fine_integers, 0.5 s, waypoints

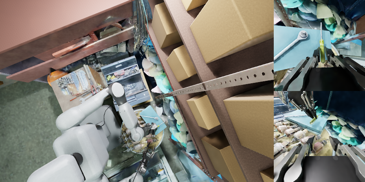R 377 -274 99, 74 41 -54, 55 -82 14, 49. L 475 -162 84, 49 -28 -83, 15 -90 40, 17. Camera 427 138 1230, 3 7 -100, 90 -44 0
37747,-27430,9895,-24724,-8617,-14204,4925,47479,-16236,8432,26783,3528,6609,1724

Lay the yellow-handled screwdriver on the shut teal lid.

37758,-27496,9872,-24777,-8583,-14162,5006,47472,-16656,6639,26805,3598,6543,0
